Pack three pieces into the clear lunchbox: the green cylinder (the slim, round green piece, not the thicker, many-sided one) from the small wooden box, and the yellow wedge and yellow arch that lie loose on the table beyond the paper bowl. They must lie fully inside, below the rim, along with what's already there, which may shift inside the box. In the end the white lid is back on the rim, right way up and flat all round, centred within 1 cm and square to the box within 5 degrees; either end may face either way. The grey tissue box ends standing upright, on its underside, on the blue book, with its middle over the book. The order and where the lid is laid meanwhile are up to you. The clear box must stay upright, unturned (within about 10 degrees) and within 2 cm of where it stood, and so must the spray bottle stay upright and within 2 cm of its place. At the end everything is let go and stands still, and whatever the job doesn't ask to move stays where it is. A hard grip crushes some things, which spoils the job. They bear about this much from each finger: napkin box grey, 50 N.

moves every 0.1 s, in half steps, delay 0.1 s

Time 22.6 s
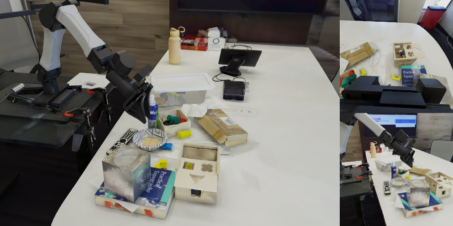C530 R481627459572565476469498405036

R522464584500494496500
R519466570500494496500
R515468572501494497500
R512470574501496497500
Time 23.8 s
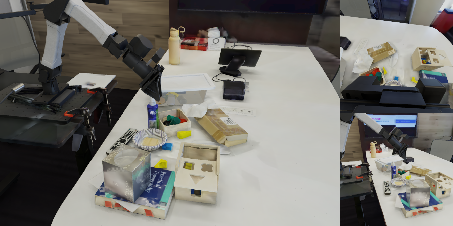C530 R491623493573567486484498401036

R515476584501494497500
R516472570501494495500
R519474570502496496500
R520474572502496496500
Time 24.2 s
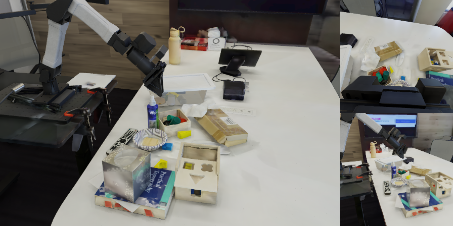C530 R492624505572569490488497401036

R528474583503494493500
R529470569502496492500
R528478567503496493500
R529488569502496496500
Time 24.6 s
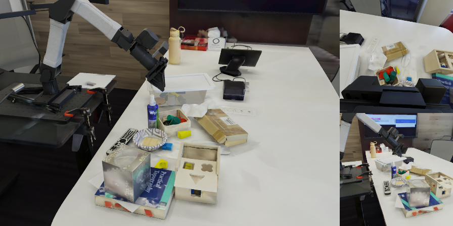C530 R494623516572569493493497400036

R531496584503494498500
R525500569504494500500
R523504570504496500500
R526504571504496500500
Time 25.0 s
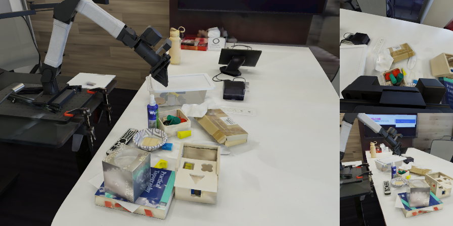C530 R497623527573569496497498400036

R531504584503494501500
R524502572504494500500
R524502572503494498506
R525504573504496500506
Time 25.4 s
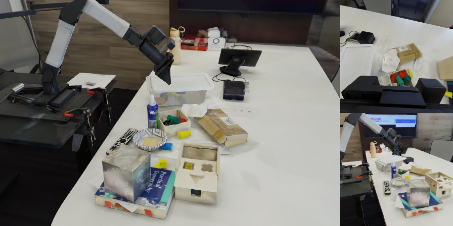C530 R500625538572570500502498400037

R530508585504494500500
R522506573504494500500
R521506574504494500500
R523508575503494501500
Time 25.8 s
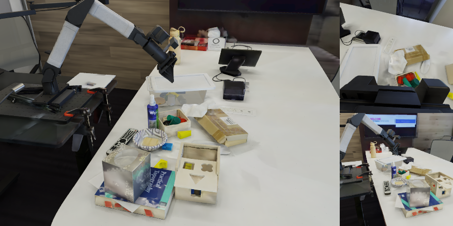C530 R504628550571571504507498400042

R529508588503494498500
R521506574504494500500
R518506569504494500500
R520504560
